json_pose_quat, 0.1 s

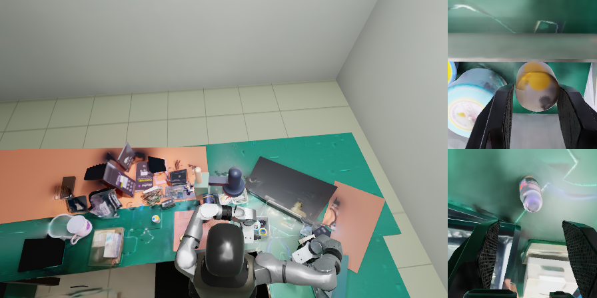R 88 -333 87, -11 17 -98, 87 50 -1, 44. L 195 -90 40, -6 -1 -100, -4 100 -1, 29. Camera -91 17 1199, 53 2 -85, 7 -100 2
{"right": {"position": [0.088, -0.333, 0.087], "rotation": [0.091, -0.499, -0.861, -0.047], "gripper": 0.044}, "left": {"position": [0.195, -0.090, 0.040], "rotation": [0.030, 0.021, -0.999, 0.005], "gripper": 0.029}}

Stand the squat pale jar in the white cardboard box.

{"right": {"position": [0.087, -0.333, 0.087]}, "left": {"position": [0.193, -0.088, 0.030], "rotation": [0.031, 0.020, -0.999, -0.001], "gripper": 0.018}}
